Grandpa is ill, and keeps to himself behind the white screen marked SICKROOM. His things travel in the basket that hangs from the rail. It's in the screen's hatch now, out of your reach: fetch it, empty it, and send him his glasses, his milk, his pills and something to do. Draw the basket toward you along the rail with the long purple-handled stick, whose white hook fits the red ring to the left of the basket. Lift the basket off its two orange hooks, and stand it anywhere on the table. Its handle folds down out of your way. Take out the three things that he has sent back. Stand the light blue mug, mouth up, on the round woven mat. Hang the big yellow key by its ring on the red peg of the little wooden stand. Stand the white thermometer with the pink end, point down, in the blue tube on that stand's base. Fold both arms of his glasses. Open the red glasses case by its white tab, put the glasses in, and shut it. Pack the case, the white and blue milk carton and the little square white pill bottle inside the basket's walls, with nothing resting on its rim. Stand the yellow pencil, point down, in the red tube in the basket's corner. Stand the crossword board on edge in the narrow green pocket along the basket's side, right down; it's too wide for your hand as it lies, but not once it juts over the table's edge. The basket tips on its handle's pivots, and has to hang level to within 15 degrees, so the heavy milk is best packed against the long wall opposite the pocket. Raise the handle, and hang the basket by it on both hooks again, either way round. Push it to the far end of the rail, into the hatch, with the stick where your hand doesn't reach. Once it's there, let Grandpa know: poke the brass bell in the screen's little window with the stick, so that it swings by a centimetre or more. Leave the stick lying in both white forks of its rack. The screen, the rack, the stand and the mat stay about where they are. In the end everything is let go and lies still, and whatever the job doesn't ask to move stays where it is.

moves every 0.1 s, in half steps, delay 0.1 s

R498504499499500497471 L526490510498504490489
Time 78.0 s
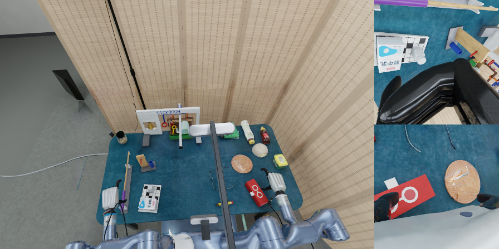C553 R604772347449576539510460591102e630699272 L396760329537574556471451582101e392691253

R497506497498500495471 L553482520495510482489
R494508495496500494490 L563478525494512480500
R492510494496498494474 L563482525492510479500
R491510496496498494473 L562484524492510479500
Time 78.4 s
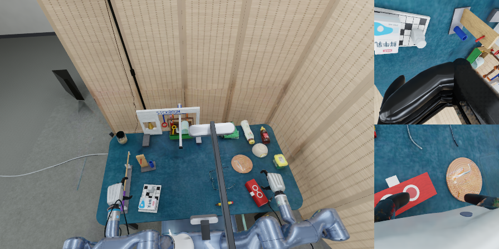C553 R604773346452579538508461592056e630699272 L409756333552569550471459586092e393686256

R493510497496500494493 L559482525494510480500
R490512493495500491475 L561482526494512480495
R487516490494498489473 L563484527494512480495
R484516491494498489492 L561486526494510480500
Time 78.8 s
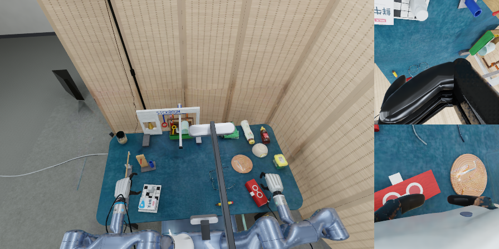C553 R603775345458583536504462592024e630699273 L420753337564563543472467590089e393681260

R484520488492498483496 L563484525492510479500
R480524486491498482495 L563484525492512479500
R480524486491498482500 L561482526493512481500
R480522486491498482500 L559482525493512481500
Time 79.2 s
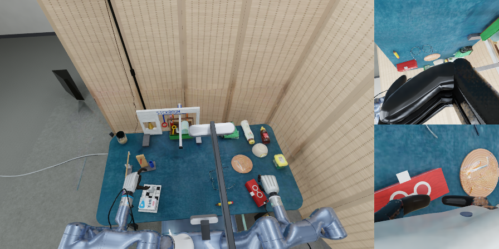C553 R600779343470590531498467594015e630701274 L433750343577554535474476594088e394678266

R480522486489498482500 L563480525492512479500
R482522487491498482500 L560482523491510481500
R480522486492498483500 L560480523491510481500
R483522485491498481500 L562480524491512481500
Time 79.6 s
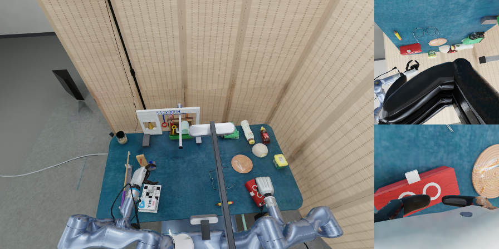C553 R597784340487596524490475596015e629705276 L448746348588541524479487597088e396675272

R482520487491498482500 L562480524491512482500
R482520487491498482500 L561482526488510483500
R482520487491498482500 L563482527486508483500
R482520487492498483500 L565480526487508481500
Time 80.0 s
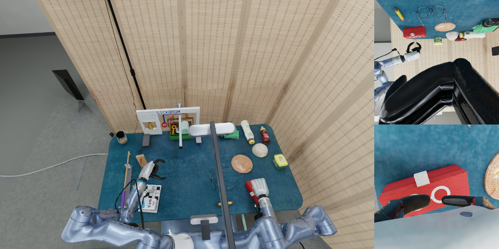C553 R595788337503599517485484598015e627710278 L460742353594531515485498599088e399672278

R488512492495500491500 L540488514492504488500
R486512491495500491500 L541490517491504491500
R487516490493498481500 L555490523486504487500
R480520486491498482500 L569482527486508483500
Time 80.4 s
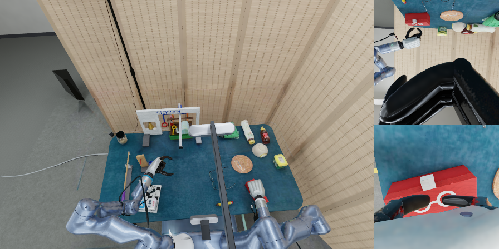C553 R593791336513598514483489598015e625715279 L469740357597524510488506599088e401670283

R484514491495500491500 L541492517490504489500
R483514490495500491500 L543492516488504492500
R484520486493498481500 L556490522484502488500
R479524484492498483500 L564486523486504487500
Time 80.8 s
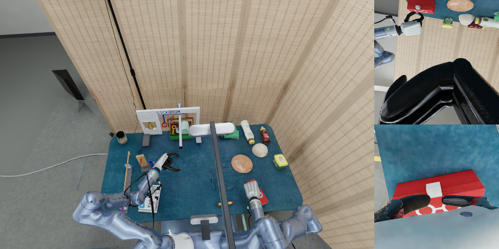C553 R590794333526596509480497598015e621722281 L481737362599515505492518598088e406669290

R485516489493498490500 L543492516489502490500
R493508497 L537494510490500493500
L535496510491500496500
L533498509491500496500
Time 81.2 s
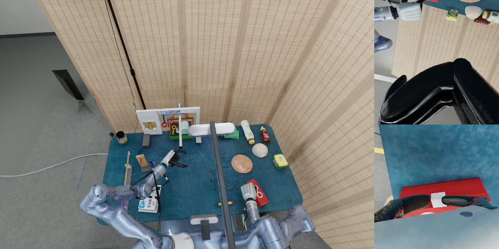C553 R588797332530595506479500598015e619726282 L490736364600509503494525597088e411667296

L525498507493500497500
L522498506495500497500
L516500503495500497500
L514502502
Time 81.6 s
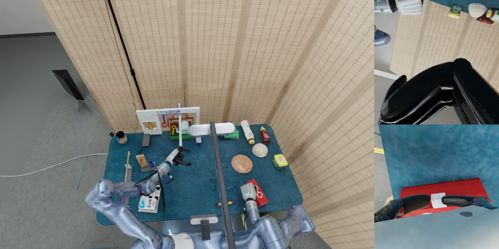C553 R588797332530595506479500598015e619726282 L494735366600507503495529596088e414666299

L514500504496500498500
L514500504495500497500
L514500504
L508500502
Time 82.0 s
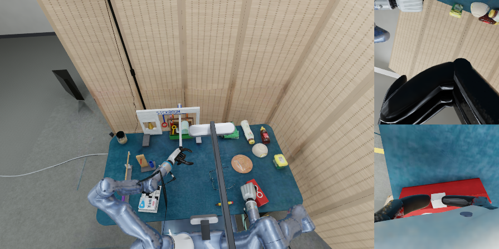C553 R588797332530595506479500598015e619726282 L497735367600506503495532595088e416665300

hold
hold
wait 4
R501526498
R501554498
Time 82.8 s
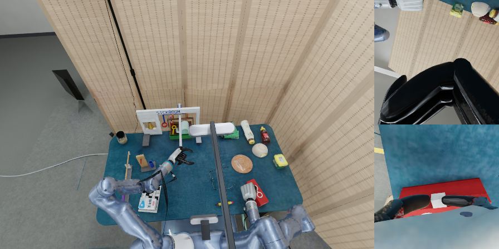C553 R588797332530595506479500598015e618727282 L497735367600506503495532594087e416665300

R506558501
R514550502
R527524508
R534502511
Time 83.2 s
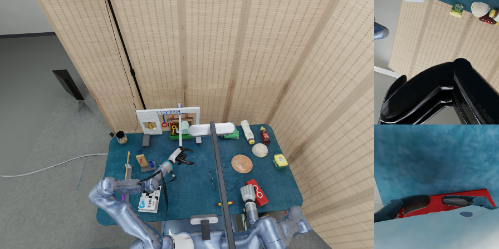C553 R591808333529595506479500598015e617728282 L497735367600506503495532594087e416665300

R527474508501500503500
R515454505499500506500
R509448504498500510500
R515448507497500512500
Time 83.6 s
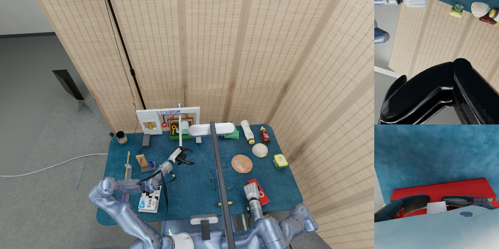C553 R595802334527596506480500598015e621722282 L497735367600506503495532594087e416665300

R523454508496500514500
R530456512497500512500
R540462514498498510500
R543468516497498512500
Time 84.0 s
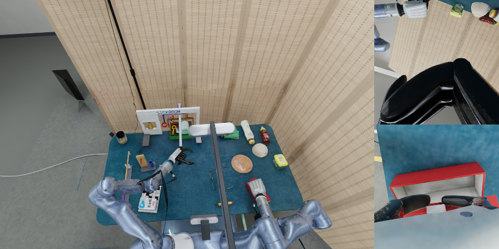C553 R600792336514599503480500598015e627705283 L497735367600506503495532594087e416665300

R550478516498498510500
R555484519498498508500
R555496519496498509500
R554502516497498507500
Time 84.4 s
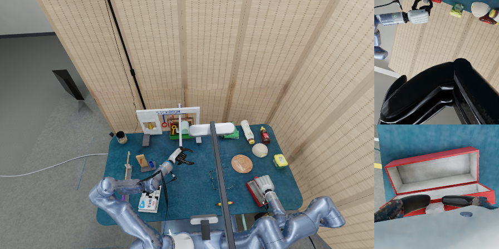C553 R609789340503600502480499598015e628692282 L497735367600506503495532594087e416665300

R538504509
R522490504498498499500
R514474502
R516462503
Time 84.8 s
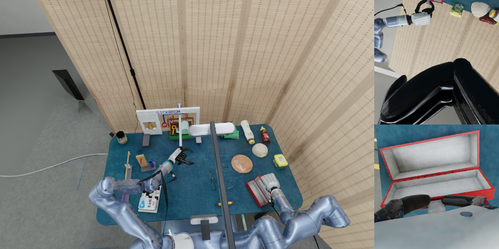C553 R615787342502600501480500598015e628686281 L497735367600506503495532594087e416665300

R510458502
R504474502
R500492500
R497502497
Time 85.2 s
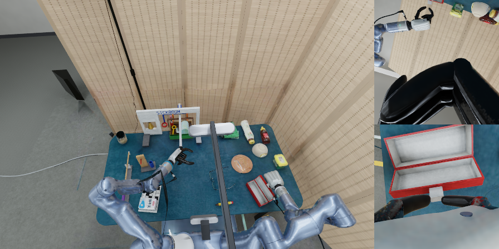C553 R617782343503600501480499598015e627680281 L497735367600506503495532594087e416665300

R496502498
R497502497
R497500497
hold
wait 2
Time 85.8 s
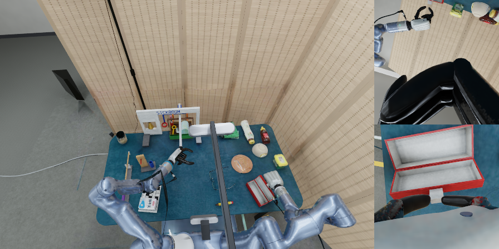C553 R616782343502600501479500598015e627680281 L497735367600506503495532594087e416665300

hold
R479484503501490503506
R457468507504480502506
R442482511507470499508
R432504513506466501507
R459510508504480500505
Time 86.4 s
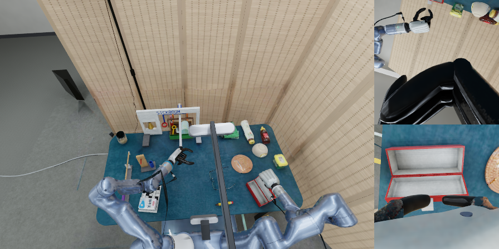C553 R607778344501600504464496593016e627678281 L497735367600506503495532594087e416665300

R459510508504480500505
R442510511506470501505
R457508507504478500500
R460510506504480500500
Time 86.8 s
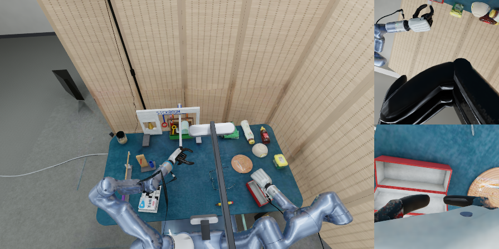C553 R595780346499600508447493584018e627683284 L497735367600506503495532594087e416665300

R445514510507470499500
R458510509504478500500
R461510508504480500500
R446512508507470499500
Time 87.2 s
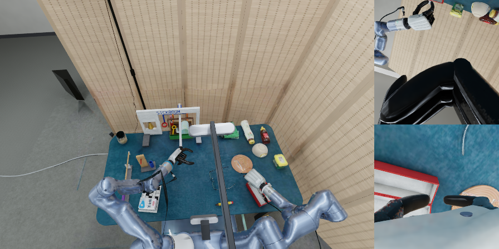C553 R587782347498599511435490575018e626686286 L497735367600506503495532594087e416665300

R433514507506464501500
R437514508508464502500
R439514509509464500500
R438514506509464500500
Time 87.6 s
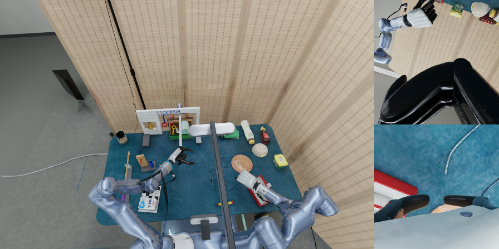C553 R573785348494599515417486554018e624691293 L497735367600506503495532594087e416665300

R438514506509464500500
R439516507509464500500
R439516507509464500500
R438516506509464500500
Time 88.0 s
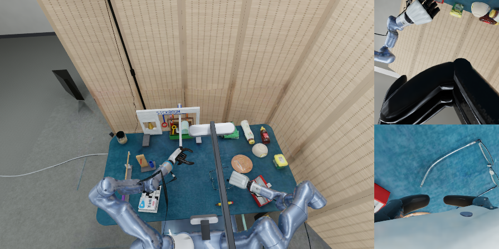C553 R562788349490598518407484533018e619696300 L497735367600506503495532594087e416665300

R438516506508464502500
R438518506508464502500
R442518506509466500500
R447516504506472501500
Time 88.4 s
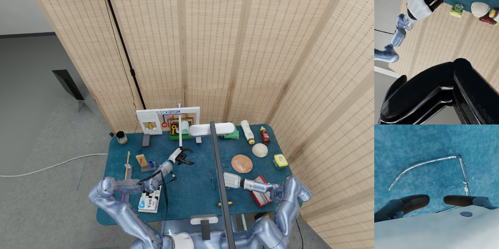C553 R548792350484597520402483505018e612703309 L497735367600506503495532594087e416665300

R458514505506478501500
R477508503504486500500
R481506502502490501500
R479506503502488501500
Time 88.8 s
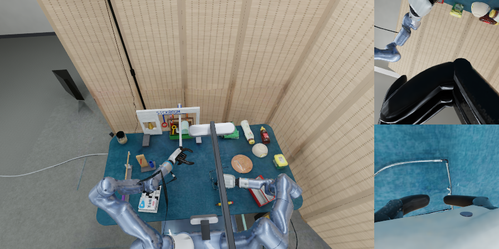C553 R542794351481596520402482494018e606707312 L497735367600506503495532594087e416665300

R477506503503488499500
R481506502503490499500
R484506501502492501500
R485506500502492501500
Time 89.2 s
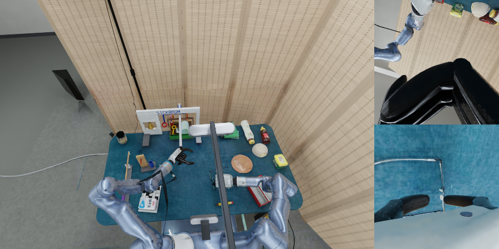C553 R538795351480596520402483486019e602710315 L497735367600506503495532594087e416665300

R485504500502492501500
R486504502502492501500
R490502502502494501500
R496500500
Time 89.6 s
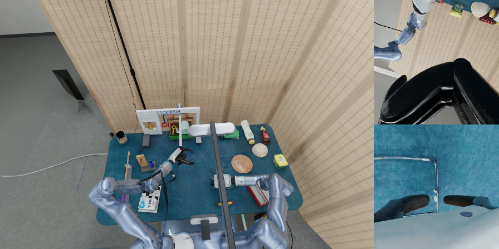C553 R536796352479596520403482482019e600712315 L497735367600506503495532594087e416665300

hold
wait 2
R497516501
R497530503
R496532500
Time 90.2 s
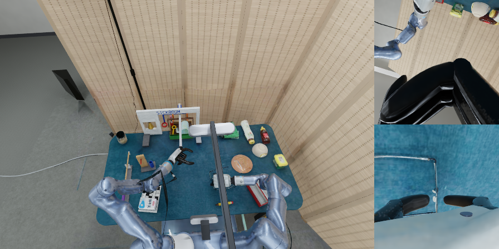C553 R536797352478596520403482481019e599714315 L497735367600506503495532594087e416665300

R498518499
R498514499
R499516502
R497516501
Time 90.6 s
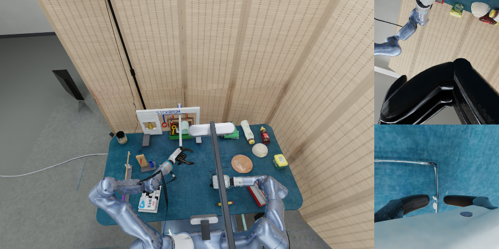C553 R535802352479596520403482481019e596720314 L497735367600506503495532594087e416665300

R498516499
R500516500
R500516500
R499510502
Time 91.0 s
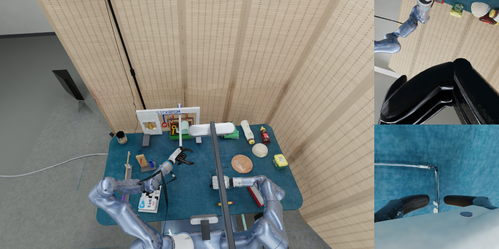C553 R535805353479596520403482481019e594724313 L497735367600506503495532594087e416665300

R498506499500500500478
R501502498500500500478
hold
hold
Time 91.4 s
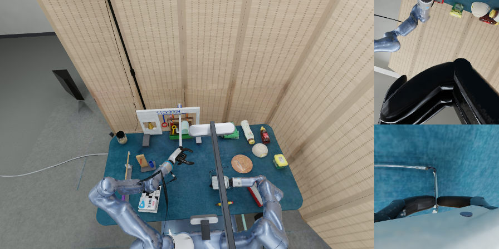C553 R535806353478596520403482481000e594725313 L497735367600506503495532594087e416665301

hold
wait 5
R500470500
R500440500
R499448506
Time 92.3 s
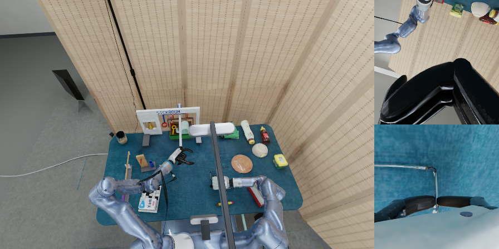C553 R535801351479596520404483480000e596719314 L497735367600506503495532594087e416665301

R499448513491512505500
R498436514483520508500
R498448514490514507500
R499466517488516508500
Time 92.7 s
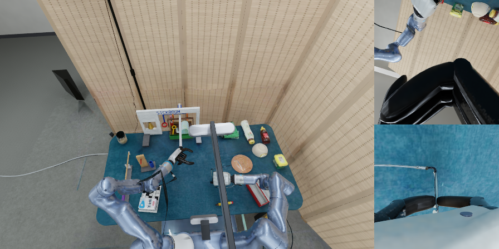C553 R535790354477596515403478491000e601708316 L497735367600506503495532594087e416665301

R497468516480524510500
R499462522479528512500
R501466518476528513500
R502470519477530511500
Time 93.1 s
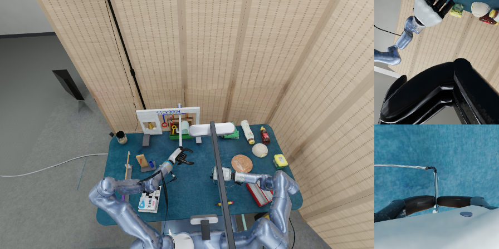C553 R535785356472596505405471509000e604704315 L497735367600506503495532594087e416665301

R501472518477528511500
R499472517476528513500
R501472518476528513500
R501474516476528513500
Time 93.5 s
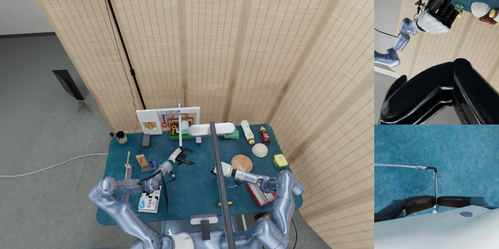C553 R535779359462592493413467537000e607699313 L497735367600506503495532594087e416665301

R503474517477528511500
R502474514474528512500 L511524496
R502474514474528512500 L521546492
R502474514477528511500 L527556488
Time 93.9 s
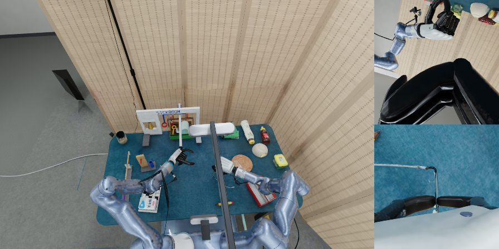C553 R536775362453587486424468557000e610695312 L499738366600506503495532595087e417668303

R503474512477528511500 L527554490
R503476512476528513500 L529554489
R503476512476528513500 L529552489
R501476512474528512500 L529552489
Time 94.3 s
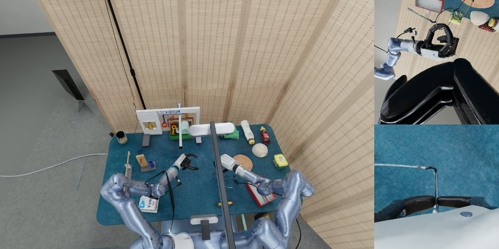C553 R537771365443580483440474576000e612691310 L504750364600506503495533594087e420679310

R501476512474528512500 L529552489
R501476512476526513500 L530552487
R500476509476526513500 L530552487
R500478509476528513500 L528552487
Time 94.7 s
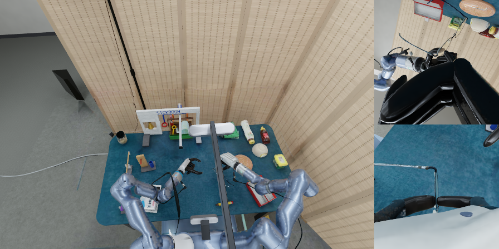C553 R538767367431570482462487592000e612685309 L511762362600506503495532594087e425693315

R498478508476528513500 L528552487
R500478509476526513500 L527554488
R500478509476526513500 L527554488
R500478509477526511500 L527554488
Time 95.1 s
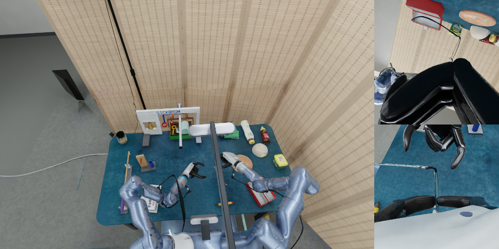C553 R539763369421560485483501598000e609678309 L517773360600506503495532594087e431705316

R498476508477526511500 L527552488
R501478507477524511500 L526548488
R501480507481520509500 L520542490
R502484505486516507500 L515534491
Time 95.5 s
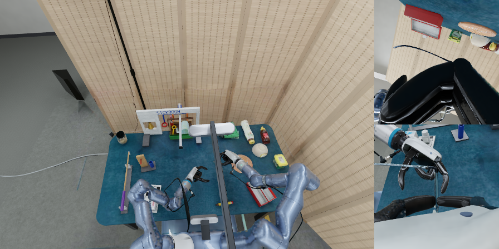C553 R540759371415552491500517599000e606671310 L522783358600506503495532595087e435714316

R498488504494508504500 L509518495
R499492502494506504500 L508514497
R499490502491508505500 L508516497
R499490502492508503500 L509516495
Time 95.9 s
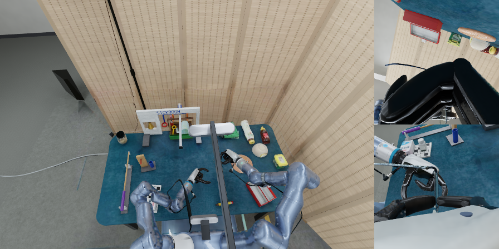C553 R540757371413549493505522597000e603667310 L524786357600506503495532595087e438718315

R498490504494508504500 L506514496
R499492502494506504500 L506514496
R499494502495506502500 L507514494
R498492504495506502500 L506514496
